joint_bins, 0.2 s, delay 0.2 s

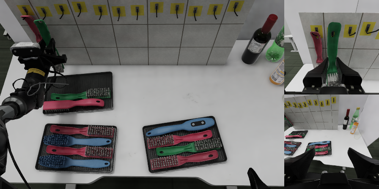R joints 7 1 -29 4 64 0, 102 -283 259, 86 16 -48, 13 -99 -10, 99. L joints 7 102 -49 8 -42 -6, 498 341 233, 99 2 -13, 2 -100 1, 23. Camera -6 -2 853, 46 4 -89, 3 -100 -3

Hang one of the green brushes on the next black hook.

128 128 128 128 128 128 255 127 130 126 127 128 129 0
